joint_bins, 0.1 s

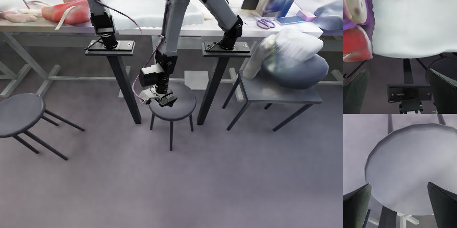R joints 121 140 64 -3 -5 -12, -189 18 553, -17 12 -98, 73 69 -5, 83. L joints 10 85 109 -86 5 11, 276 322 1042, 48 0 -88, -3 -100 -1, 87. Camera -660 -14 1171, 54 0 -84, 1 -100 1

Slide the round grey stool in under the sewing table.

135 132 133 125 130 125 241 128 128 128 128 128 128 255
